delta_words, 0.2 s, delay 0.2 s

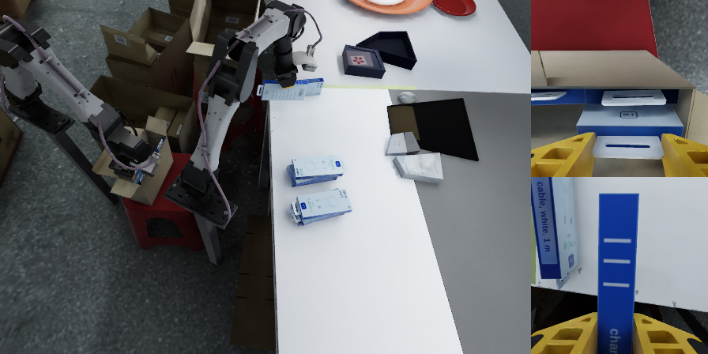R 122 737 760, 21 98 0, 19 -4 -98, 18. L -365 921 514, 4 100 -2, -25 -1 -97, 40. Camera 865, 6 87 48, 100 -7 0

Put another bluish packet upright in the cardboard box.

R left 129 up 22 near 68 tipaway 3 cw 12 tipleft 22 close 5 L right 1 down 13 away 2 tipnear 2 close 5
